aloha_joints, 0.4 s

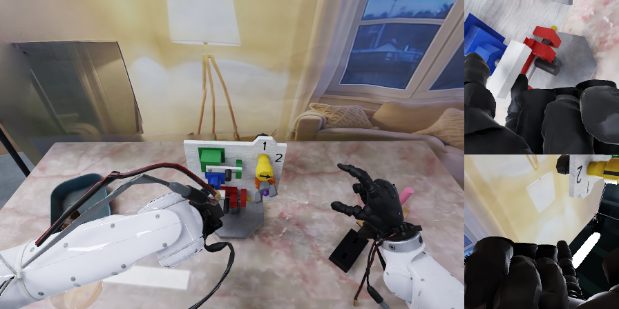R joints -88 -50 70 -70 -56 -40 -72, 446 -256 267, 26 96 2, -71 20 -68, 60, tips -33 -115 184, -29 -190 189, -18 -134 104, -4 -136 98, 14 -135 95. L joints 45 -53 -17 -112 -112 -9 81, 467 41 200, 98 -19 0, 0 1 -100, 32, tips 7 132 196, 9 175 184, 1 131 108, 14 131 99, 30 132 94. Camera 91 -13 720, 71 0 -71, 1 -100 0
[0.778, -0.925, -0.294, -1.961, -1.962, -0.162, 1.417, 0.34, 0.007, 0.132, 0.196, 0.009, 0.175, 0.184, 0.001, 0.131, 0.108, 0.014, 0.131, 0.099, 0.030, 0.132, 0.094, -1.528, -0.869, 1.227, -1.221, -0.978, -0.694, -1.253, 0.63, -0.033, -0.115, 0.184, -0.029, -0.190, 0.189, -0.018, -0.134, 0.104, -0.004, -0.136, 0.098, 0.014, -0.135, 0.095]

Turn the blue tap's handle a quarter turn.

[0.754, -0.922, -0.271, -1.957, -1.972, -0.171, 1.410, 0.33, 0.008, 0.133, 0.195, 0.009, 0.174, 0.183, 0.001, 0.131, 0.108, 0.014, 0.131, 0.099, 0.030, 0.132, 0.094, -1.528, -0.869, 1.227, -1.221, -0.978, -0.694, -1.253, 0.63, -0.033, -0.114, 0.184, -0.029, -0.190, 0.189, -0.018, -0.134, 0.104, -0.004, -0.136, 0.098, 0.014, -0.135, 0.095]
